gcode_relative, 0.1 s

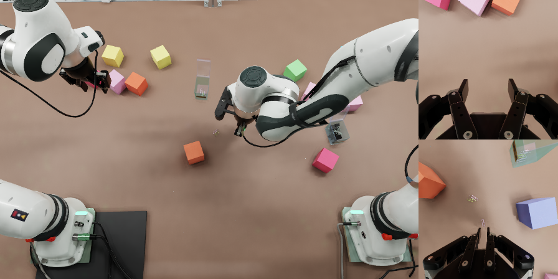R 324 -96 41, 0 0 -100, 93 -37 0, 20. L 380 391 241, 0 0 -100, -12 -99 0, 63. Camera -95 17 1036, 35 1 -94, 0 -100 -1

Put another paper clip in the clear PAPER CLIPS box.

T1 G91 G1 X0.2 Y3.3 Z-6.5 A0.0 B0.0 C3.1 S19.6
T2 G91 G1 X0.0 Y0.0 Z0.0 A0.0 B0.0 C0.0 S62.1
